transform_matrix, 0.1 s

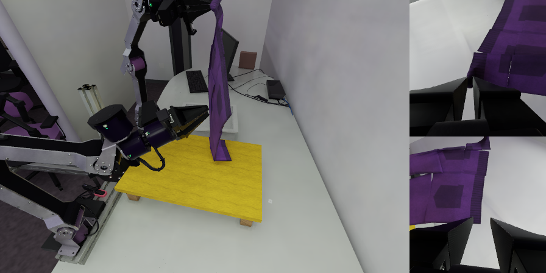R 390 -135 451, 85 44 29, 3 -60 80, 35. L 375 101 633, 92 -39 3, 16 31 -94, 10. Camera 436 -492 679, -10 76 -64, 99 13 0
right matrix: -0.524 0.030 0.851 0.390 0.674 -0.597 0.435 -0.135 0.522 0.801 0.293 0.451; gripper: 0.035
left matrix: -0.356 0.160 0.921 0.375 -0.868 0.307 -0.390 0.101 -0.345 -0.938 0.030 0.633; gripper: 0.010

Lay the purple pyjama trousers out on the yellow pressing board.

right matrix: -0.521 0.034 0.853 0.415 0.674 -0.597 0.435 -0.125 0.524 0.801 0.288 0.452; gripper: 0.034
left matrix: -0.356 0.160 0.921 0.375 -0.868 0.308 -0.389 0.101 -0.346 -0.938 0.029 0.633; gripper: 0.000
